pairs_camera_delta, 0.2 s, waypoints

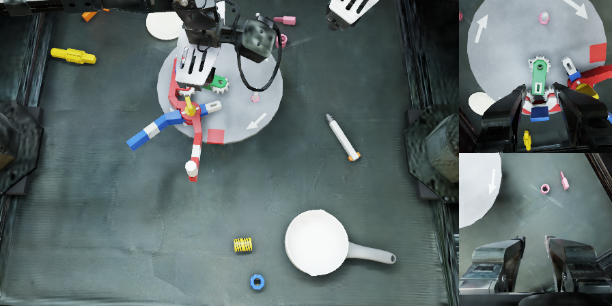R 187 -233 690, -20 17 96, 58 -77 26, 24. L -39 -145 696, 11 28 95, -21 95 -25, 36. Camera 776, 0 -33 -95

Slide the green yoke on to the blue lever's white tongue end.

R: position x=+0 y=+0 z=+1 rotation rx=-0.1 ry=+0.0 rz=-0.2 grip=+1 | L: position x=-8 y=-1 z=+9 rotation rx=-3.9 ry=+0.6 rz=+7.6 grip=+1
